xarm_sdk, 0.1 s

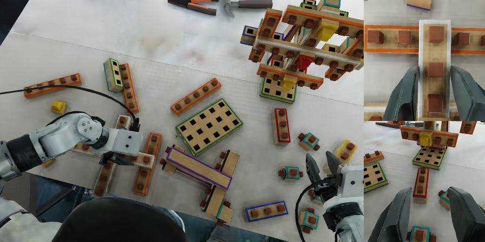R 296 -278 142, 90 29 -32, 30 -95 -1, 39. L 226 128 38, -1 -51 -86, -100 -2 3, 31. Camera 90 -33 687, 37 9 -92, 24 -97 0
right.set_servo_cartesian([295.7, -278.2, 142.1, -178.5, -71.5, 16.2])
right.set_gripper_position(404)
left.set_servo_cartesian([225.9, 127.6, 37.8, 178.3, -30.8, -88.3])
left.set_gripper_position(322)

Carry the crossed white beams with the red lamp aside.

right.set_servo_cartesian([295.7, -278.3, 142.1, -178.6, -71.5, 16.3])
right.set_gripper_position(403)
left.set_servo_cartesian([223.0, 133.3, 27.3, 176.7, -29.2, -86.5])
left.set_gripper_position(0)
